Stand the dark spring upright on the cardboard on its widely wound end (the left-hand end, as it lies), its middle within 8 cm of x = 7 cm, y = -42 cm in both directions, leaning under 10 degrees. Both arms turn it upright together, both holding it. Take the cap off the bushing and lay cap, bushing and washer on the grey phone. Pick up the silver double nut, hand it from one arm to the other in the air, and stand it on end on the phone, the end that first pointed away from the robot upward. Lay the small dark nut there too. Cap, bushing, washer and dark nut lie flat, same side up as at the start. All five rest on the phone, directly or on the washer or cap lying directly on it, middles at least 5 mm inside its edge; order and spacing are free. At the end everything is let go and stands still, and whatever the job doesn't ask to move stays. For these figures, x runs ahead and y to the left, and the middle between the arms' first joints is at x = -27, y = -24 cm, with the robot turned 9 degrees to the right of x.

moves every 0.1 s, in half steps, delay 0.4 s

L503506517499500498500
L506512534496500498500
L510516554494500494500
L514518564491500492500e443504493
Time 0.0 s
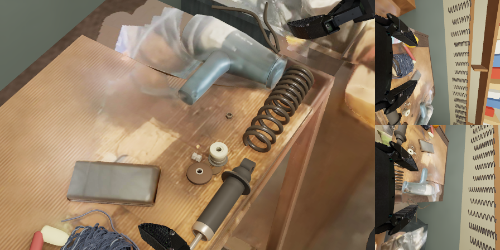C551 R546674454426557534541499591106e662667455 L470673339438526574576500565105e577694270

L518516571488502491500e415510505
L519520565484502488500
L518516568485502486485
L517510569485502486485
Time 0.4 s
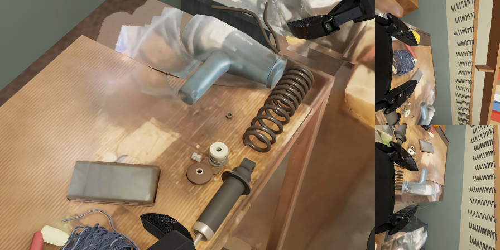C551 R546674454426557534541499591106e662667455 L472678349438534571575499566105e567696274

L513518562478498482472e344444470
L519528565473498477478e331406438
L528540569466498469472e316378440
L532558564457494462481e312364465
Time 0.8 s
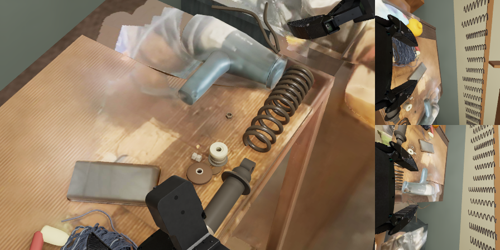C551 R546674454426557534541499591106e662667455 L476682360441544568575499566096e550696276

L530572556452492461473e328372506
L528570549454494464481e362400549
L526556550460496470473e396430576
L525538555468498477481
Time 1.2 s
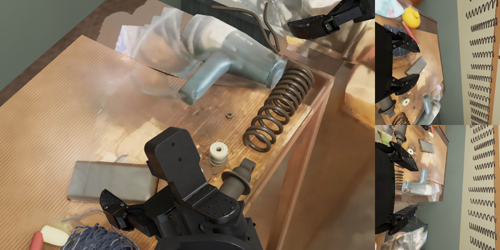C551 R546674454426557534541499591106e662667455 L480683374448557563576497565064e527685274

L526530557475498480481
L523530552477498483489
L522530550478498485493
L524532551479500484500
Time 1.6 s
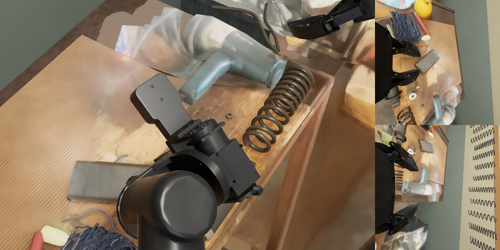C551 R546674454426557534541499591106e662667455 L486694384462582543573498568035e504668283

L524532551482500485500
L528532549483498487500e484468576
L529532546485498490500e490472570
L524528542489498493500
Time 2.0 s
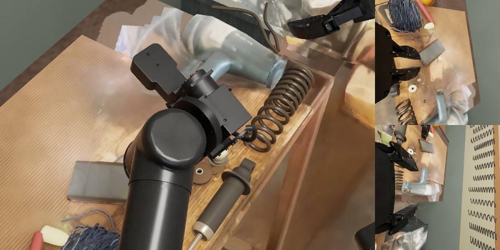C551 R546674454426557534541499591106e662667455 L492701394474592529572499569024e494656297

L516520528493500495500
L512516521
L511516519496500498500e494470522
L510512513e490460515
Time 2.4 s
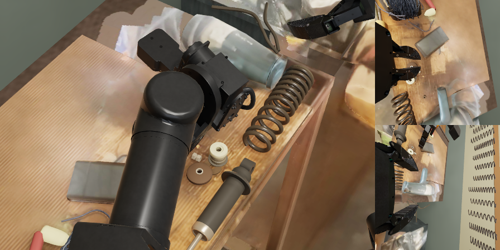C551 R546674454426557534541499591106e662667455 L498707404481596520571500570024e491651311

L497504506
L501506506
L505508509e495474507
L505508509e493464508
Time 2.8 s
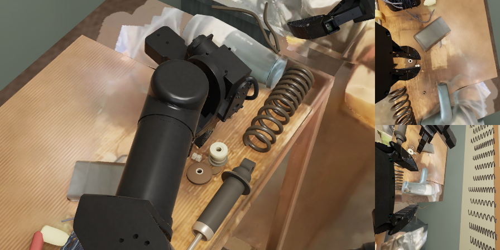C551 R546674454426557534541499591106e662667455 L501710407484597517571500570024e491649317

L499506505
L503508505
L502510503
L501512502e496470505
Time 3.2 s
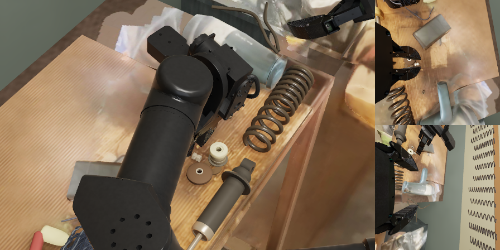C551 R546674454426557534541499591106e662667455 L501711409484597517571500570024e490645318

L500514500e495466503
L495510499
L499506498
hold
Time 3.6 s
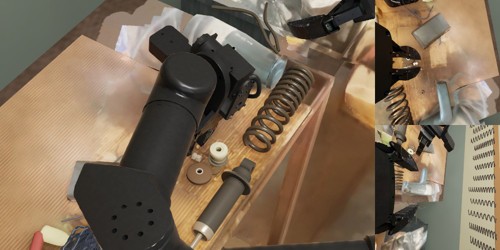C551 R546674454426557534541499591106e662667455 L502714410484597517571499570024e490642319

hold
hold
L499506503
L499510503
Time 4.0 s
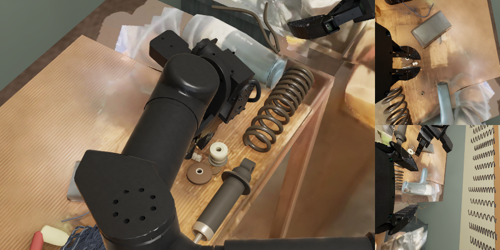C551 R546674454426557534541499591106e662667455 L502715410483597517571500570024e489639320

L501512502
L501514502e499486505
L501514502e499482505
L495510499
L497510499
L498510501
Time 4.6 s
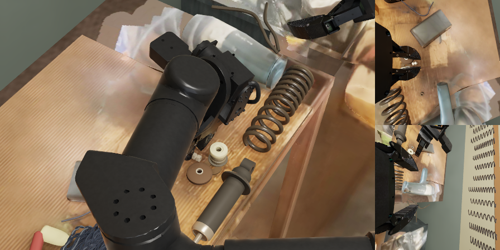C551 R546674454426557534541499591106e662667455 L502717410484597517571499570024e489639320

L500512500
L500512500e499490503
L500508500500500500484e499488503
L497502499501500502484
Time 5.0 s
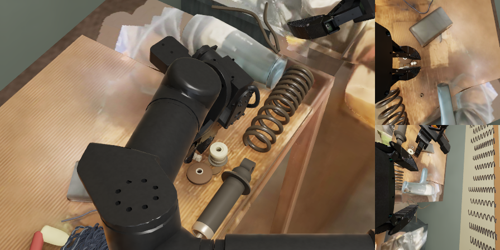C551 R546674454426557534541499591106e662667455 L502719410483597517571500570024e489638321

L502502499500500500489
L502502499500502500493
L502502499499502498493
L502502499499500498493
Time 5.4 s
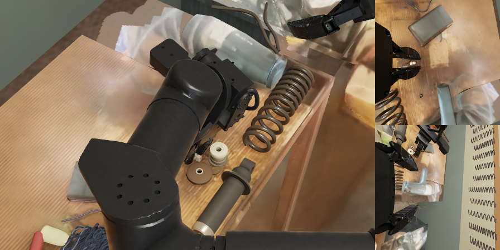C551 R546674454426557534541499591106e662667455 L502720410483597518571500570016e489637321

hold
hold
hold
hold
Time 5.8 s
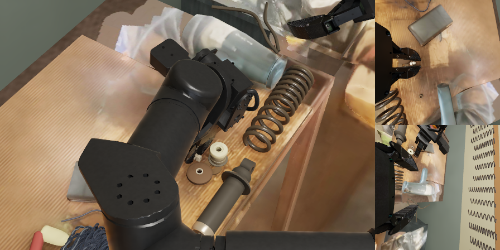C551 R546674454426557534541499591106e662667455 L502720410483597518572500570016e489637322

L495496507
L490490515
L485490518501500502490
L483490519
L487492517
L488492516
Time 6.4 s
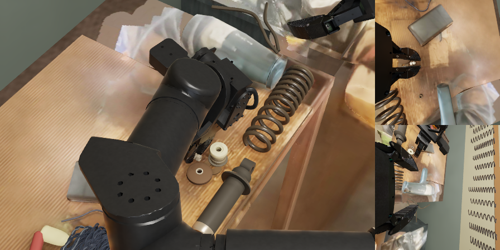C551 R546674454426557534541499591106e662667455 L501720411484597517571500570016e490636323

L487494514
L487494514
L489494513
L490496515
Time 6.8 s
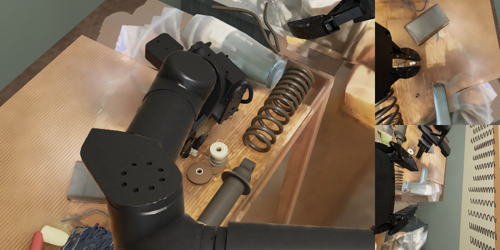C551 R546674454426557534541499591106e662667455 L500719414483597517571500570016e490636325

L491500512
L492504507
L495502503500500500514
L497502502500500500509
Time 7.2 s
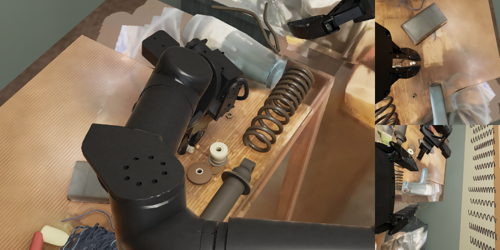C551 R546674454426557534541499591106e662667455 L498720416483597517571500570016e490636327

L496502500500500500506
L492502498
L492502498
L491502496
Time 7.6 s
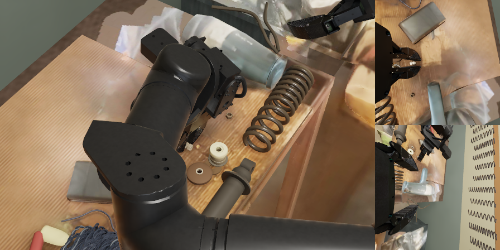C551 R546674454426557534541499591106e662667455 L498720417484597518572499569023e491636328

L500500488494498497500
L506500483491498492500
L509498483490500490500
L504498491493500495500e502488508
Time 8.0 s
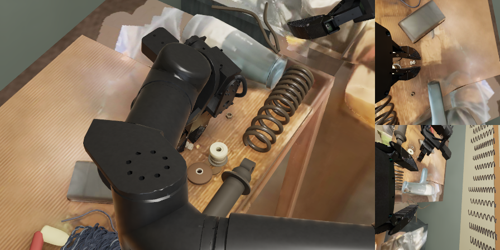C551 R546674454426557534541499591106e662667455 L498720417484597518572499569023e491636328

L501496495496500498500
L505494493495500496500
L505494493494500494500
L503492494495500496500
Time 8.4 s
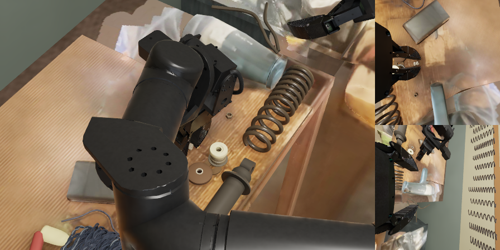C551 R546674454426557534541499591106e662667455 L500720414490599511572500570023e491635329

L503492494496500498500
L499492498
L497494502
L495494503
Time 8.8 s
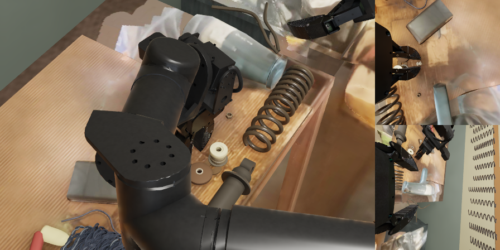C551 R546674454426557534541499591106e662667455 L502720412494600507572500570023e491634330

L497494502
L497494502
L497494502
L497496502
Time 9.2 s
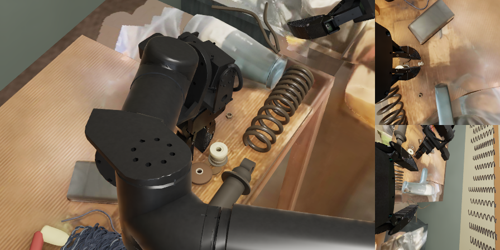C551 R546674454426557534541499591106e662667455 L502719412494600506572500570023e491634330

L498496501
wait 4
R500500500500500500460 L501500502500486500500
R500500500500500500460 L504500502500470500500
R500500500500500500460 L510504501501466497500
R500500500500500500460 L513508502501466497500
R500500500500500500460 L510508501499480498500
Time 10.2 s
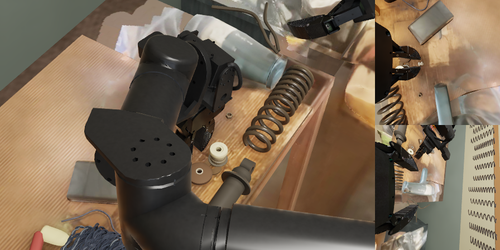C551 R546674454426557534541499591102e662667455 L502719412493600506569500573023e491634330

R500500500500500500465 L509510499
R500500500500500500478 L504510500
R500500500500500500490 L503510501
L503508501500500500485
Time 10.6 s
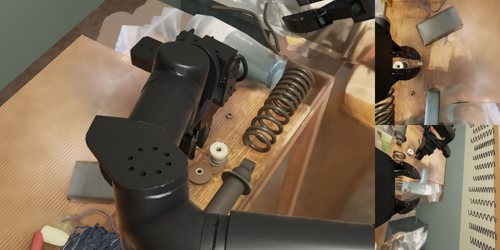C551 R546674454426557534541499591048e662667455 L503719412492600505552500585023e491636329

L502508499500500500485
L502506499500498500488
L502506499500498500494
L502506499500500500495
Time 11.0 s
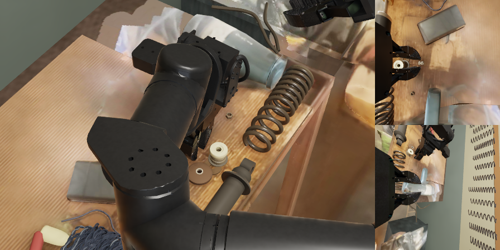C551 R546674454426557534541499591026e662667455 L503720412493600505552500585020e491636329

L501506497500500500495
L501506497
L501504497
L502504499
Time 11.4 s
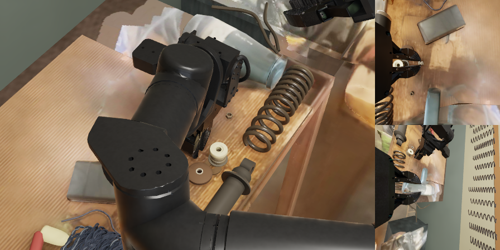C551 R546674454426557534541499591026e662667455 L503720413492600505552500586014e491637329

L502504499
L501504497
L501504497
L502504499
L502504499
L501504497
L501504497
L502504499
L502504499
L501504497
L501488497500502500486
L502470499503504501490
L489456488511514507490
L473446481520524514490
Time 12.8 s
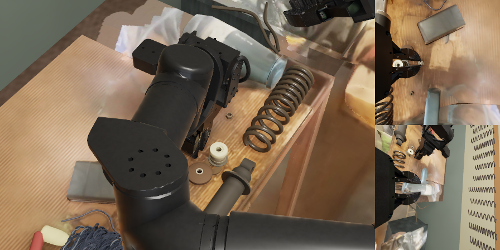C551 R546674454426557534541499591026e662667455 L503720413492600505552500586014e491636328

L462458466522526515490
L462468462521526513490
L462474457521526513490
L465478463520524514490
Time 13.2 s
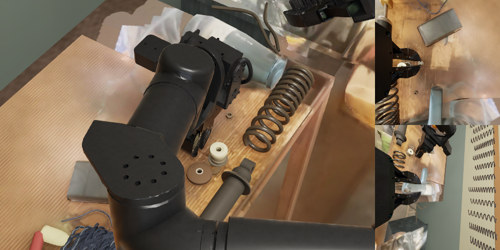C551 R546674454426557534541499591026e662667455 L501715410489599512559497580014e489634321

L477484476512516509490
L484486484514518508490
L482486485519522512490
L486488487512514509490
